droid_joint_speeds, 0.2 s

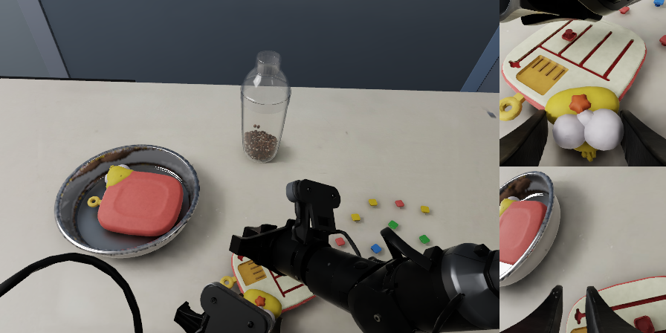R joints 57 103 -28 19 -30 30, 271 -14 68, 61 56 -56, 26 -81 -53, 16. L joints -83 120 -34 -65 -51 9, 170 -20 23, 73 -42 -54, -50 -87 0, 57. Camera 0 7 509, 68 -2 -73, 3 -100 4

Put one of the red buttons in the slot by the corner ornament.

[0.07, 0.14, 0.32, 0.08, -0.60, -0.50, 0.81, 0.00, 0.00, 0.00, 0.00, 0.00, 0.00, 0.84]
